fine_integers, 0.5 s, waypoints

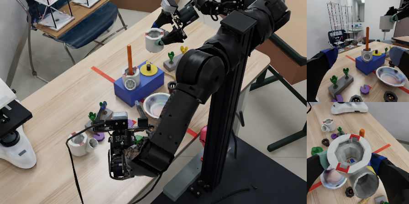R 328 -56 276, 43 76 -49, 87 -50 -1, 64. L 233 208 230, 70 -67 24, -69 -72 -1, 89. Camera -372 735 1126, 45 -50 -74, -74 -67 0
32841,-5641,27646,-20313,-11663,-11859,6386,23328,20782,22978,15209,-6200,19490,8891

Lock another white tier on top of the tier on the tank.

38213,-58,31519,-20659,-11365,-12269,2299,23330,20779,22988,15187,-6192,19499,8982
